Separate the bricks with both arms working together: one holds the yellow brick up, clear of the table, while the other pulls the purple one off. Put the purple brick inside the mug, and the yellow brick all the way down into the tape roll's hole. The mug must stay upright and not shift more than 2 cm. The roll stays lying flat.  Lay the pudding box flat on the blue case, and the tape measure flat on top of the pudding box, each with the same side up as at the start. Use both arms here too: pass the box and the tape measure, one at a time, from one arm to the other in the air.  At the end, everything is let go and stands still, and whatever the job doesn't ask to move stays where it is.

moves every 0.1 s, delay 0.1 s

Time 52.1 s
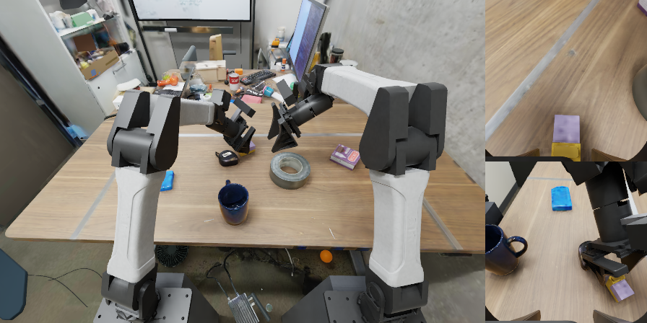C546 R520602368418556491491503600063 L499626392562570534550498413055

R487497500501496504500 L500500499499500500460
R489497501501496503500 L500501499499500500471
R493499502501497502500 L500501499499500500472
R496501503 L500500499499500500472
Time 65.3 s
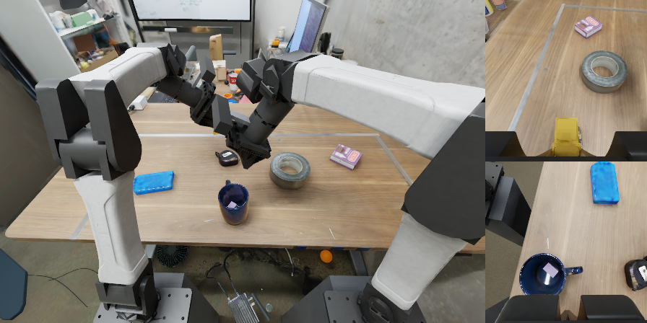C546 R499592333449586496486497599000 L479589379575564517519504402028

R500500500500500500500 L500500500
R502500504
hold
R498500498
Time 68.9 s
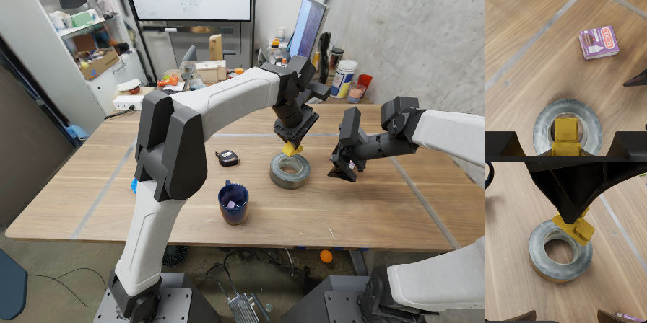C546 R567608350443567547542475587074 L537599363545582534563498422028

R527506527505502504500 L494529494493494509490
R534508531505503505500 L494525496495496508490
R530506526505503503500 L494524498496496508490
R529504526506502503500 L495524498496497508490
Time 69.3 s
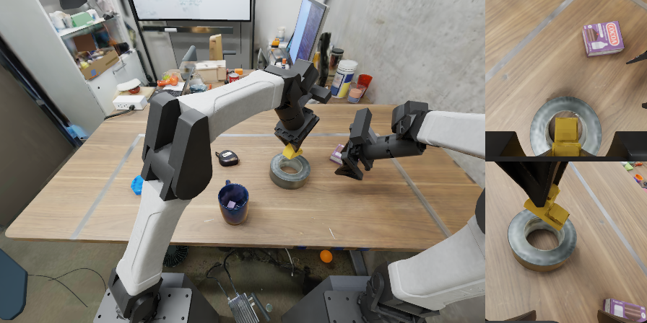C546 R574610355443565550546474585074 L536600362543584534564498423028

R529504528506502504500 L495524498496497508490
R536506533505504504500 L495524497495497507490
R531507526504503503500 L496524497495497507490
R528506524504503503500 L496525497495498507490
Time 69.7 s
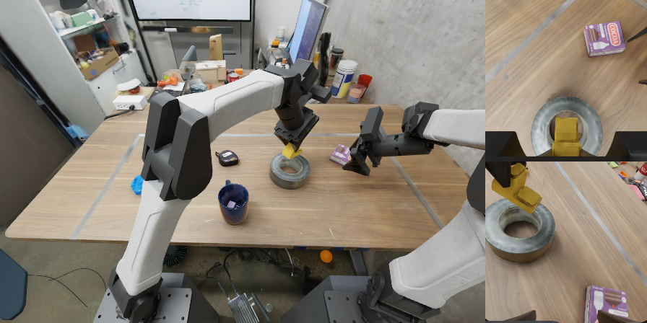C546 R583612361444562555551473582074 L536600362543584534565498424028

R524505523504503503500 L496525497495498507490
R526506524504503504500 L496525497495498507490
R527507522504504503500 L496525497495498507490
R523507519503503504500 L496525497495498507490
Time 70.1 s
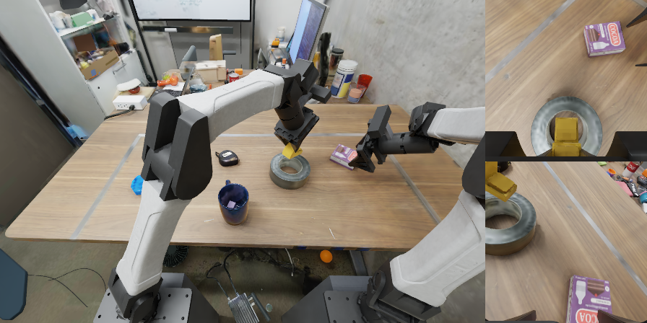C546 R590613365446560559554472579074 L536600362543584534565498424028

R515505515502502503500 L496525497495498507490
R513504514502502503500 L496523497496498507490
R512505513502503504500 L496517497497498506490
R513506514501504504500 L497506498499499503490
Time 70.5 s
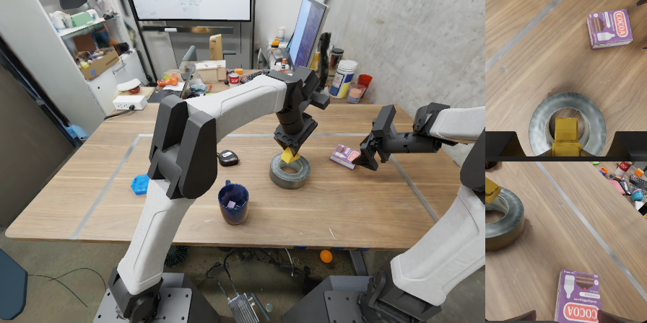C546 R594614368447559561556470577074 L536605361538587531566498425028

R514508514501505505500
R514507514501505504500 L500496502
R514507514501505504500 L500496502
R513506512500504504500 L500496502
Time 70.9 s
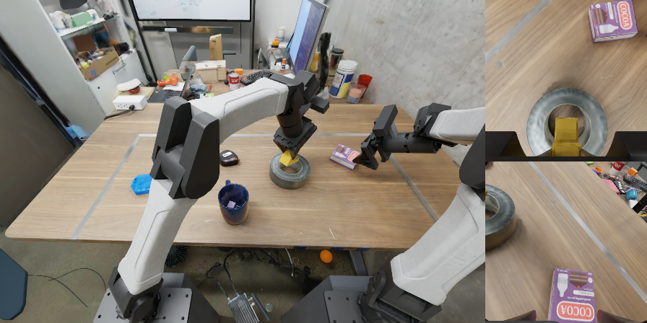C546 R596614370448557564559470575074 L535607361536588530566499425028

R511506510500504504500 L500497502
R509506508500503504500 L500497502
R507506507500502503500 L500497501
R507507506499502503500 L500497502
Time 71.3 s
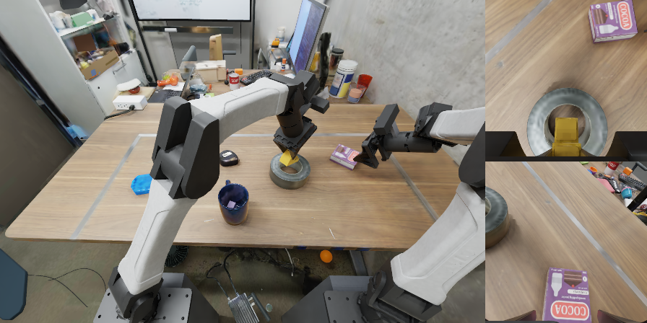C546 R597614372449557565561470574074 L535607361536588530566499425028

R506507505499501503500 L500497502
R506507505499501503500 L500497502
R506507505499501503500 L500497502
R506507505499501503500 L500497502
R506507505499501503500 L500497501
R505506503499501503500 L500497501
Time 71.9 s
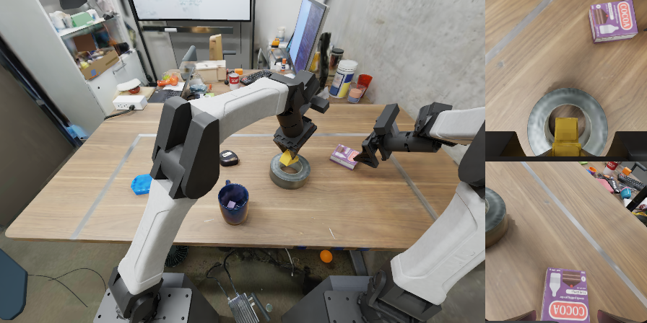C546 R598615372449556565561470573074 L535606361536588531566499425028

R503504502 L500497501
L501497501
R500499502 L501497501
R500499502 L500498501
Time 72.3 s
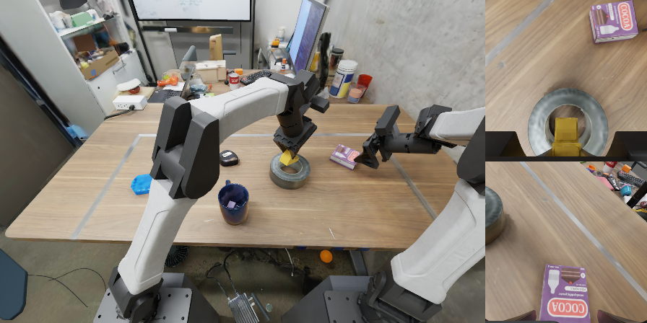C546 R599616372449556565562472573074 L535606361536588531566499425028

hold
hold
hold
hold
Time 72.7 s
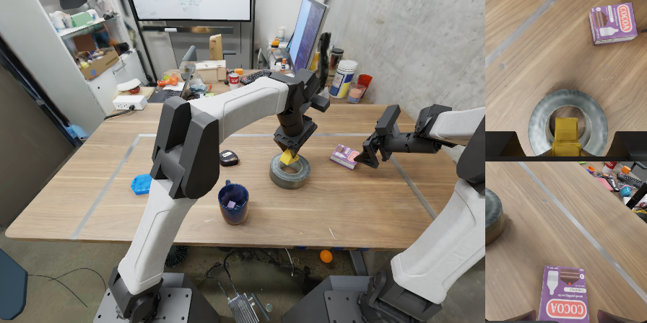C546 R599616373448556565562472573074 L535606361536588531566499425028

hold
L501503500
L503505501
L504507502500499500490
L506509503
L508511504500498500490
L508511504
L508510504
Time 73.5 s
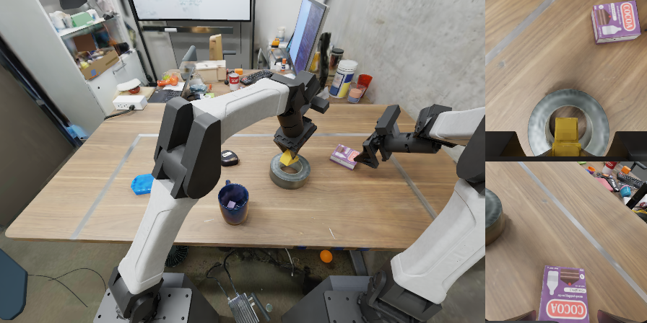C546 R599616373448556565562472573074 L536608361535589531567499426028

L507509504
L507509504
L507510504
L507513504
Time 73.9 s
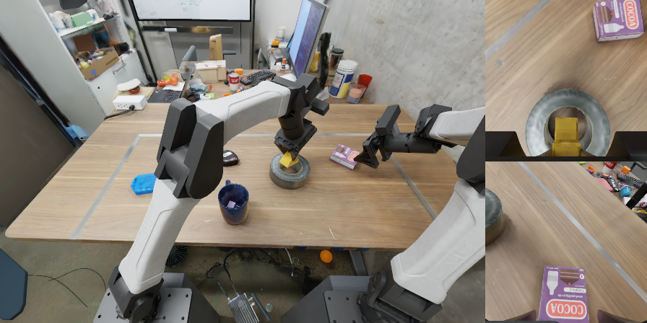C546 R599616373448556565562472573074 L536609361535589531568499426028

L506516503
L505518502
L505517502
L506516503
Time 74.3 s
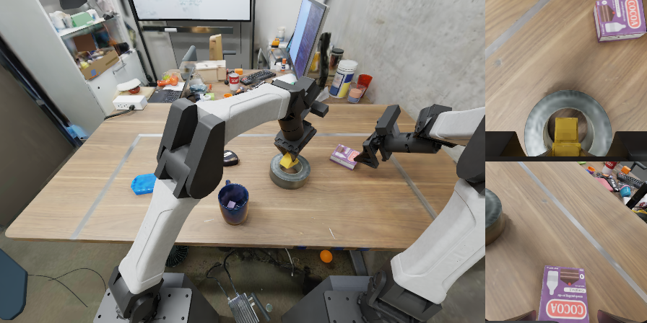C546 R599616373448556565562472573074 L536611362535589531568499427028

L508514505
L508513505
L508516504
L507518504
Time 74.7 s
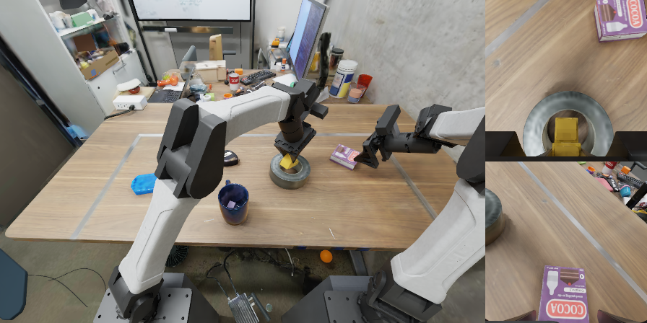C546 R599616373448556565562472573074 L536612362535588532568499427028

L507519503
L506520502
L505521502
L504522501
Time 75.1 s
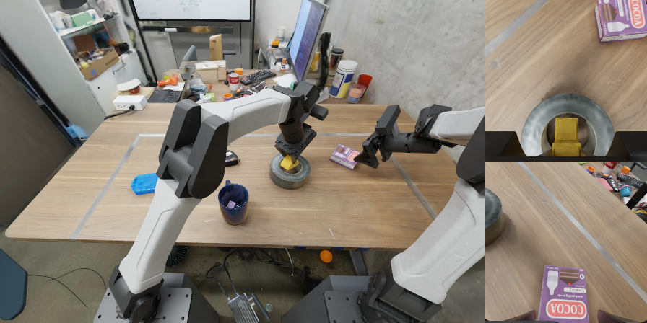C546 R599616373448556565562472573074 L537614362535588532568499427028

L504519502
L504519502501501498490
L504518502502500497490
L504519502502501497490
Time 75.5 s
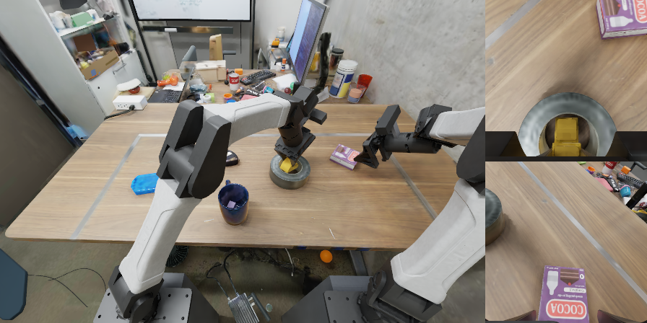C546 R599616373448556565562472573074 L537618362535588531568499427028

L504512502503501496490
L505507503504501496490
L505505503504501495490
L504503503504501495490
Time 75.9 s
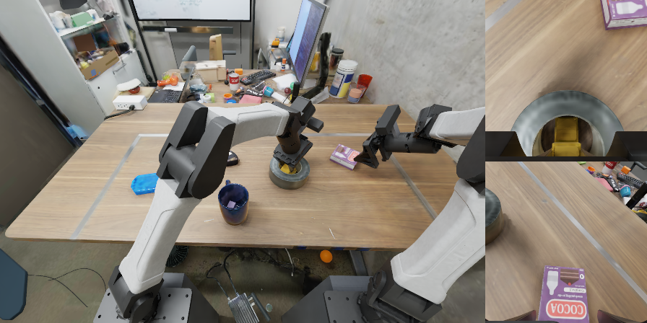C546 R599616373448556565562472573074 L537624362535588532568499427028

L503503501503501496490
L503503501503501497490
L503502501502501497490
L503502501502501497490
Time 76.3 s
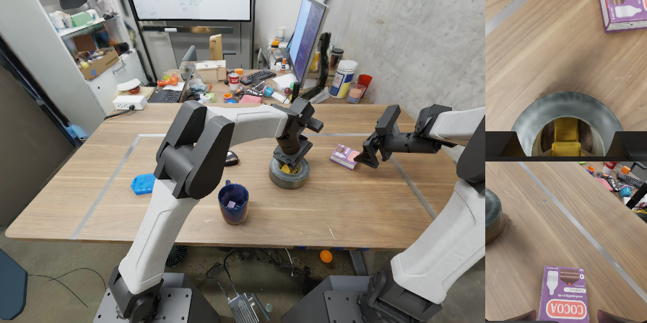C546 R599616373448556565562472573074 L537624362537587533568499427028

L502502501502501498490
L502502500
L502502500
L502502500
L502502500
L502502500501501498514
L502502500501501498511
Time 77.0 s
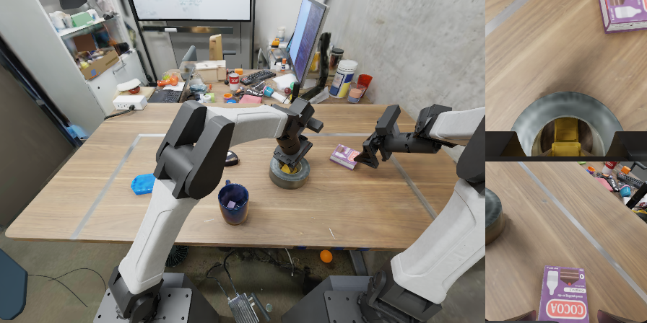C546 R599616373448556565562472573074 L537624362537587533568499427028

L502502500501501498511
L502501501
L502501501502500497500
L503499501502500498500
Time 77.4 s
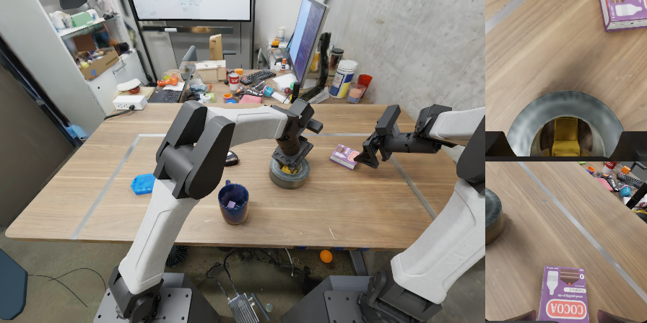C546 R599616373448556565562472573074 L537625362537587533568499426038

L503498501
L501497501
L501497501
L501497501
L501489501
L501481501
L501470500
L501459500
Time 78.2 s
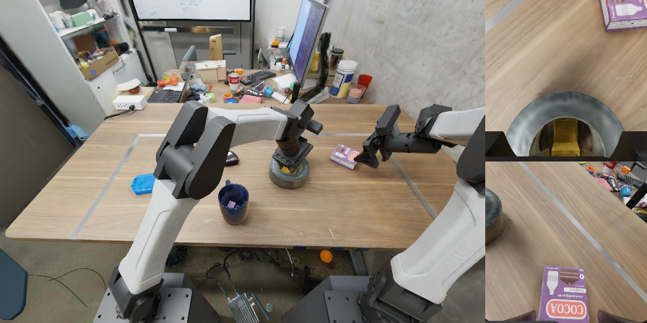C546 R599616373448556565562472573074 L537625362537587533568499426038

L501450500
L499447499
L496450496499498498500
L493454493497496499500
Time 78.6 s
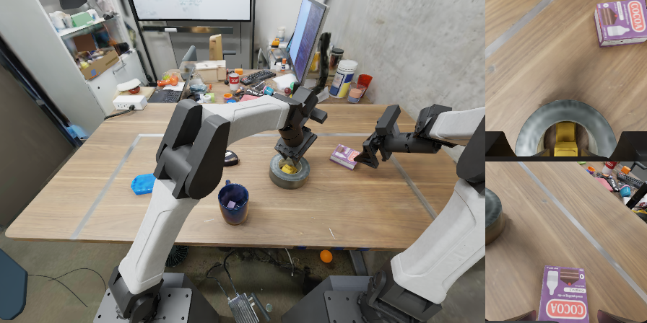C546 R599616373448556565562472573074 L539615364539585535568499426038

L489462492494490497500
L486469492491484496500
L480478492488480495500
L477478494488477494500
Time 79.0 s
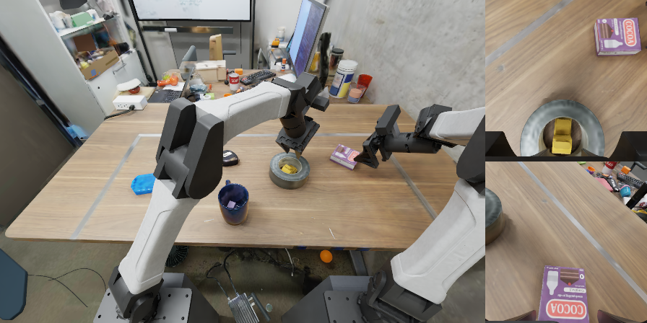C546 R599616373448556565562472573074 L538608362537587533575493435038

L474477497488475493500
L474474497489475492500
L474472494490475491500
L474473492490476491500
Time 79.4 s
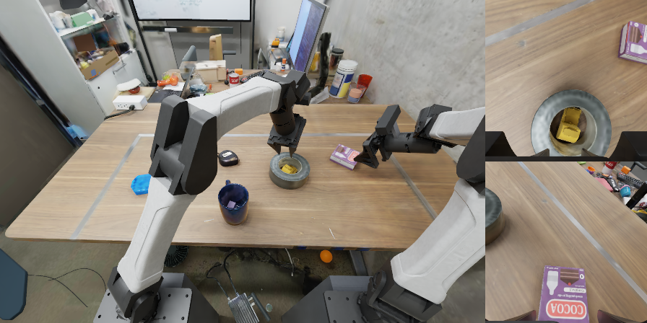C546 R599616373448556565562472573074 L532607363533589532587485454038

L473477490489476491500
L473481491489476492500
L473483490488476492500
L474483489488476492500
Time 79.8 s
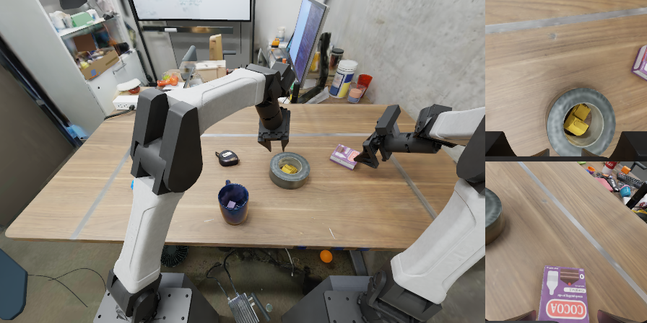C546 R599616373448556565562472573074 L523603364529590533595476481038

L475481488488476491500
L475480488488476491500
L475480488488476490500
L475480488489476491500
